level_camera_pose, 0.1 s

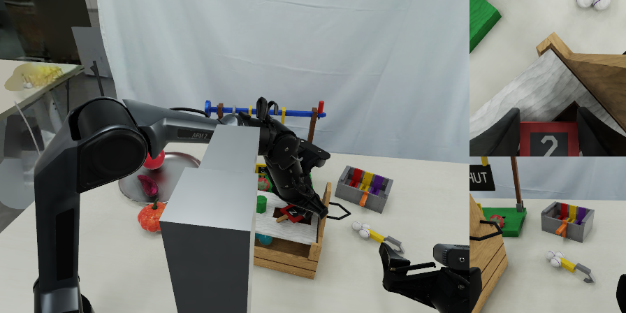R 294 389 299, 5 27 96, 99 7 -7, 100. L 142 444 466, 35 91 24, 56 0 -83, 43. Camera 566, 0 56 83, 100 0 0
R573597325505527596599507493100 L535611367535591524556500417043

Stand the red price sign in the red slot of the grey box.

L536609367535590524555500417032
